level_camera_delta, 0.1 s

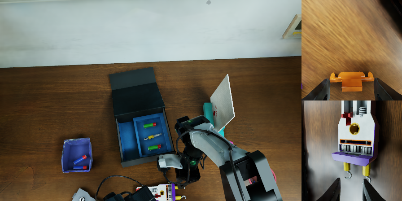R 87 874 150, -23 84 -50, -3 51 86, 24. L -90 912 43, -1 100 -1, -67 -2 -75, 45. Camera 941, -1 88 47, 100 1 0

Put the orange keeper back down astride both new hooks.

R503498501500502500501 L500500500500500500496
